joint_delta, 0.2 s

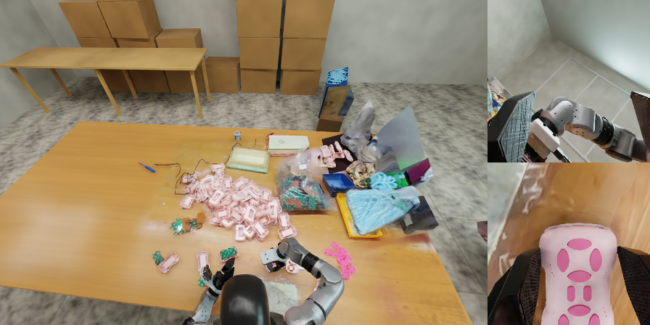R joints -63 -62 67 0 20 17 61, 260 -109 32, -8 41 -91, 97 24 3, 51. L joints -1 40 -36 -16 -89 -18 -50, 224 52 178, 52 -61 59, -75 0 66, 65. Camera -63 -5 1036, 69 -2 -72, -6 -100 -3

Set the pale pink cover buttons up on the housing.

R501507503506496496499460 L500500500500500500500501
